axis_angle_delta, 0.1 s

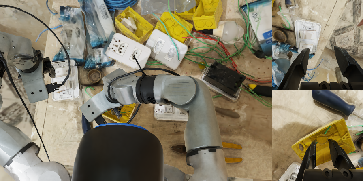R 222 69 37, -12 14 -98, 77 64 -1, 24. L 280 260 93, -1 0 -100, -35 94 0, 50. Camera 17 -15 883, 30 2 -95, 7 -100 0

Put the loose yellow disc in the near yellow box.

right position: 0.1 -0.2 -0.3; rotation: -0.43 -0.77 0.47 0.7; gripper: 3.6
left position: 0.0 0.0 0.0; rotation: -0.70 -0.65 -0.30 0.1; gripper: 5.0
